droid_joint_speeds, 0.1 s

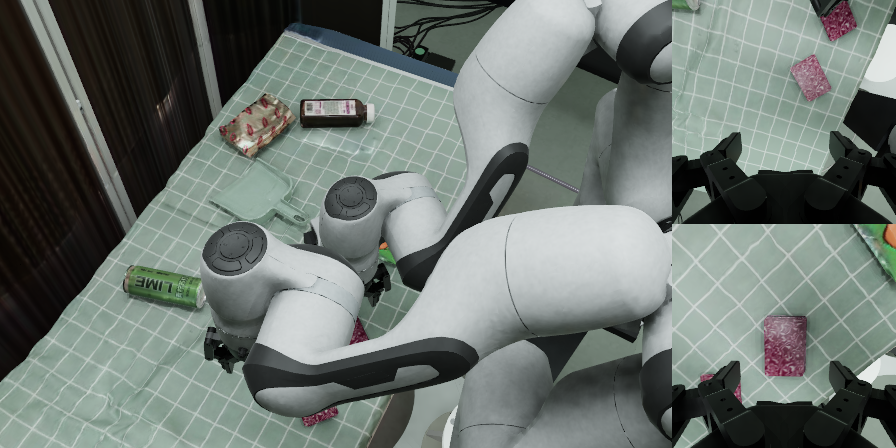R joints 26 7 20 -146 -6 153 44, 311 83 91, 1 0 -100, -60 -80 0, 85. L joints 20 -34 -15 -162 -11 128 37, 334 287 224, 0 0 -100, -92 -39 0, 85. Camera 40 574 1183, 29 -48 -83, -86 -51 0

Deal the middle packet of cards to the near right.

[0.05, 0.25, -0.09, 0.04, -0.20, 0.19, 0.21, 0.00, 0.00, 0.00, 0.00, 0.00, 0.00, 0.00, 0.00, 0.00]
